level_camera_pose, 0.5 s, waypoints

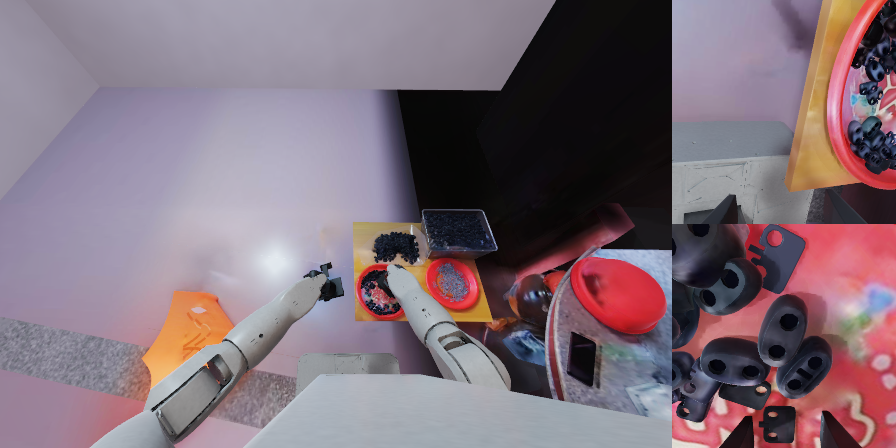R 230 1090 273, 2 100 0, 68 -1 -73, 30. L 7 984 236, 37 93 7, 91 -38 17, 38. Base. Camera 1106, 0 87 49, 100 0 0
R557773318502600500568499427030 L502746309537593507591462517038 B500500500

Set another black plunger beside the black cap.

R557773319502600500567499425029 L502746309537593506591463517038
